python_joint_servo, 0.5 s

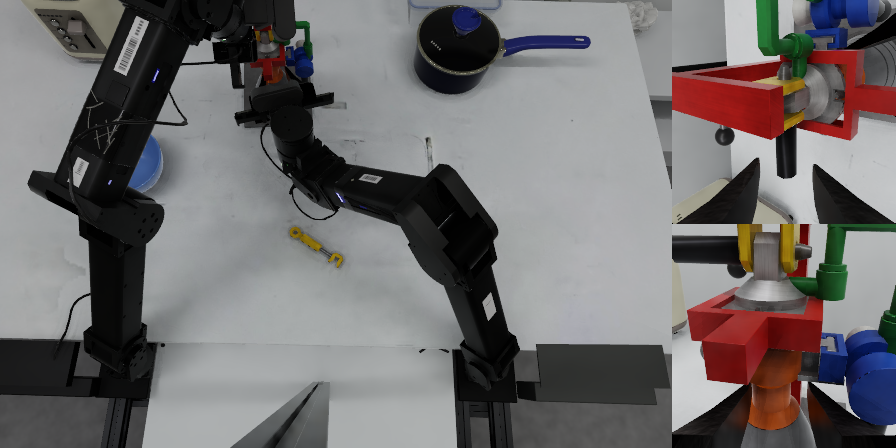R joints 46 125 80 43 32 -1, 484 71 113, 96 26 -8, 26 -97 0, 36. L joints -26 127 150 -81 -16 63, 475 111 230, 57 1 -82, -82 -6 -57, 29. Camera -10 -33 769, 31 -1 -95, 1 -100 1
right.servo_j([0.811, 2.180, 1.396, 0.747, 0.553, -0.016])
right.gripper.move(0.036)
left.servo_j([-0.456, 2.216, 2.616, -1.407, -0.281, 1.106])
left.gripper.move(0.029)

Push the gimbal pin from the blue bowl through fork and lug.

right.servo_j([0.836, 2.131, 1.313, 0.771, 0.570, -0.019])
left.gripper.move(0.030)
